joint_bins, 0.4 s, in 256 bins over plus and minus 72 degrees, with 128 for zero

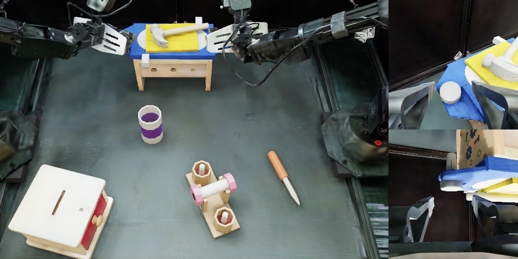R joints -15 1 35 -79 50 115, 254 -115 176, 84 24 -49, -27 96 0, 54. L joints 22 -8 47 -86 -33 64, 259 148 166, 75 -44 -49, -50 -86 0, 54. Camera -500 -11 857, 55 -3 -84, -2 -100 2

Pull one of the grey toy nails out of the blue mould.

128 128 128 128 128 128 219 128 131 130 135 128 120 219
